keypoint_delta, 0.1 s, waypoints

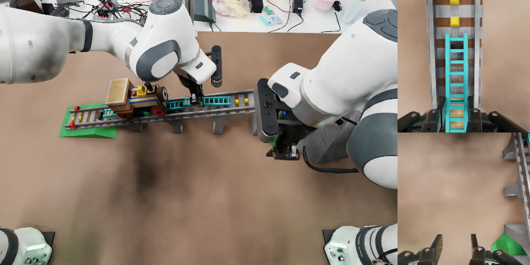R 189 522 230, -13 99 1, 2 0 100, 42. L 24 660 452, 24 97 0, -2 0 -100, 31. Camera 847, 2 89 45, 100 -3 0

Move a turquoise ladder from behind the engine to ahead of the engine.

R499500500502500505502500496 L506494503499500531498500470
